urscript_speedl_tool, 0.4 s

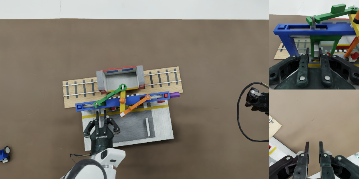R 399 614 41, 0 100 0, 81 0 -59, 20. L -120 736 15, -11 50 86, 99 0 13, 26. Camera 873, 1 99 15, 100 -1 0

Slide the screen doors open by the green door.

speedl(in_tool([0.000, 0.000, 0.000, 0.00, 0.00, 0.00]), a=5) # right
rq_move(198) # right
speedl(in_tool([-0.001, 0.000, -0.001, 0.00, 0.00, 0.00]), a=5) # left
rq_move(180) # left
